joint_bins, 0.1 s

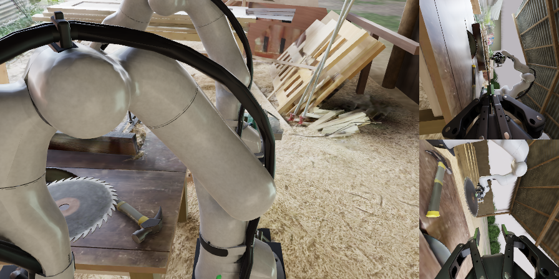R joints 10 24 -18 -126 85 79 120, 490 -87 340, -5 100 0, 0 0 100, 60. L joints 27 34 11 -128 -66 77 78, 410 315 240, 17 -99 -1, -1 -1 100, 4. Camera -6 819 823, 6 -86 -51, -100 -8 0

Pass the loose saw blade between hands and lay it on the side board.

130 127 130 127 130 130 128 176 124 116 125 124 126 128 119 1
